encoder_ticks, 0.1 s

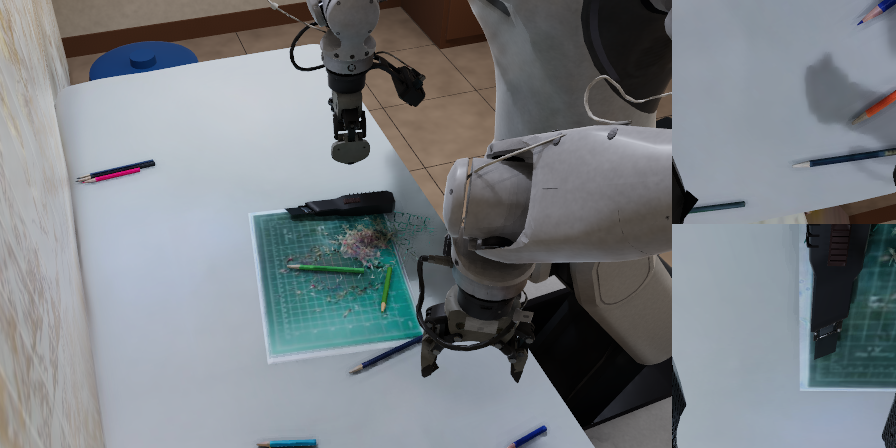R joints 30 -43 -58 -137 -90 -51 20, 209 -204 120, 0 -1 -100, 22 97 -1, 89. L joints -26 -25 52 -129 59 -44 -39, 249 271 135, 0 0 -100, -85 53 0, 90. Camera 585 687 814, -28 -69 -67, -93 37 0
2384,1561,1386,495,1023,1468,2271,89,1750,1758,2635,579,2716,1549,1602,90

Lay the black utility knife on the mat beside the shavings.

done
